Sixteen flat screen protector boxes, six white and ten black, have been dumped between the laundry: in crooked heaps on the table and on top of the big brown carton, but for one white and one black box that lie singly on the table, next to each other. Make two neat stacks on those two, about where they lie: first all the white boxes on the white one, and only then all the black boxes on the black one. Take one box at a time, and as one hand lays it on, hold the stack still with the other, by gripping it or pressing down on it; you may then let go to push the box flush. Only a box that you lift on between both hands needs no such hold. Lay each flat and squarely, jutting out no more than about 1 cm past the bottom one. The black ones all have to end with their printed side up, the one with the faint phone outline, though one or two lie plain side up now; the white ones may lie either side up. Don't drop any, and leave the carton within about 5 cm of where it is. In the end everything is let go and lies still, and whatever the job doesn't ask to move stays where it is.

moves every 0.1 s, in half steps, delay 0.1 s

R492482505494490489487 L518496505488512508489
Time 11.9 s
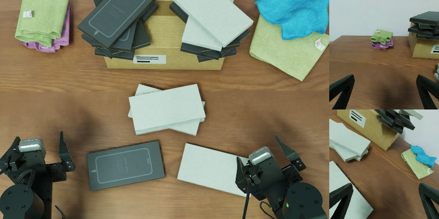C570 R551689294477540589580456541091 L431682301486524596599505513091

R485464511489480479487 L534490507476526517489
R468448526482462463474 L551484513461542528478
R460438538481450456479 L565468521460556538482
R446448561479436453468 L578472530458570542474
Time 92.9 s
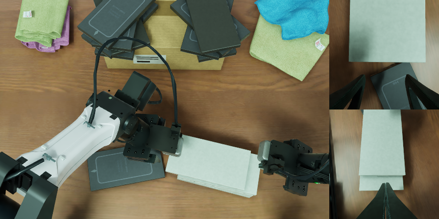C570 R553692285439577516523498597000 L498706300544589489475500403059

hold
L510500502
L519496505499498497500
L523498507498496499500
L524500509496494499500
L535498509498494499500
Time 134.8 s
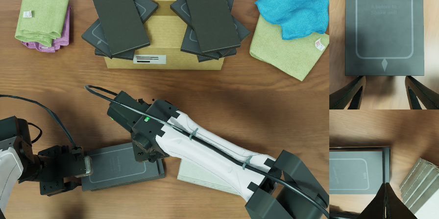C570 R495704298495600509598503521000 L446718289543590507517500402059

L522494504498496495500
L516496502498496495500
L510496502498496493500
L508496501498496493500
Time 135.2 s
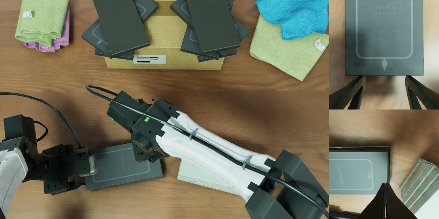C570 R495704298495600509598503521000 L448717289543590507517500401059

L508496501498496493500
L508496501498496495500
L506498500500496496500
L504498501
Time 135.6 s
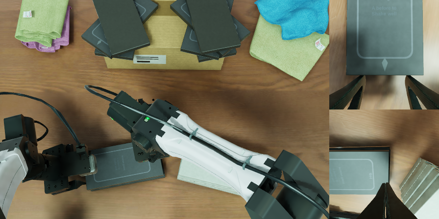C570 R495704298495600509598503521000 L449717289544589507518500402059

hold
hold
hold
hold
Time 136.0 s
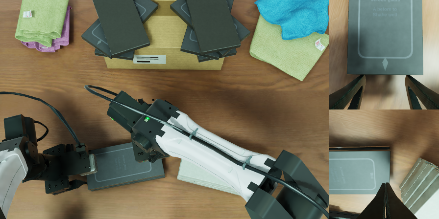C570 R495704298495600509598503521000 L449717289546589508519499402059

R512496485499498497500 L481490504
R523492473498494495500 L464480505501498503500
R528480466500494496500 L457462511507500505500
R530472467501494498500 L457448522516504508500
R531464465503492499500 L488434553535512516500
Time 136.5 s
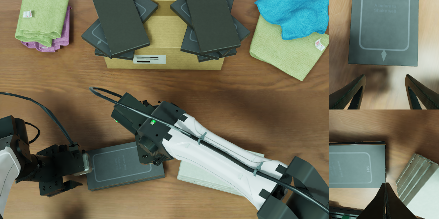C570 R498700296495599509598503521000 L446714288546588507522496402059

R535460460503490499500 L515424583552516522500
R537460454503486499500 L551436597561516526495
R540462453503486499500 L569454598563508526495
R545466451501484496500 L583472596562498524492
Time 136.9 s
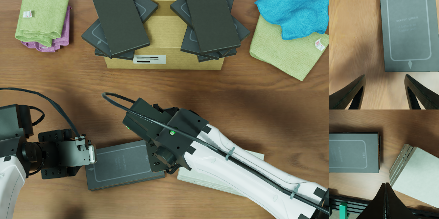C570 R504691291493599512597504523000 L452702302540586532509531405055

R547470450501484496500 L583492590555488524494
R550476449501484496500 L577490596560476523492
R550478449501484496500 L569486599563468525495
R550482449501484496500 L565476602566458523493
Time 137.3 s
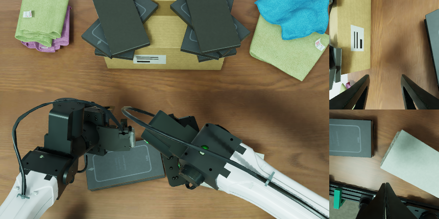C570 R512684283491599514596504527000 L473695319538566565500570429045

R548486452501484496500 L563464608571450521495
R547492456501486496500 L557468601571446521500
R543496461501486496500 L553472596569442520500
R537500465500486494500 L542470591566442519500
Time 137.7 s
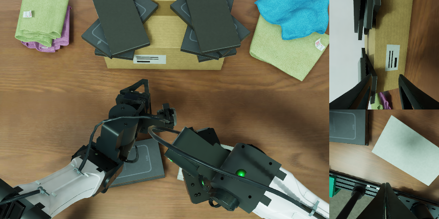C570 R520679276489598516595505532000 L492689335527532591505594465040

R534502468498486493500 L535472587559442519500
R519508477498490493500 L502486582538450519500
R510512487498492493500 L478498579518460520500
R503516493497492492500 L467496569508470514500
